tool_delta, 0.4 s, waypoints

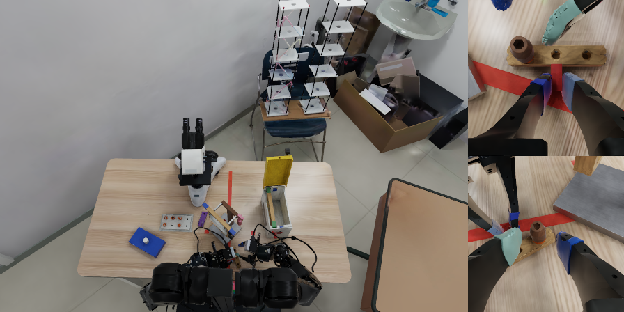R 28 1276 300, -86 48 19, 22 0 98, 33. L -6 1311 268, 64 74 20, 30 0 -95, 10. Camera 1325, 1 85 52, 100 -1 0

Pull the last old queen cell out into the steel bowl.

R490500518500501499501 L500500500500500500490
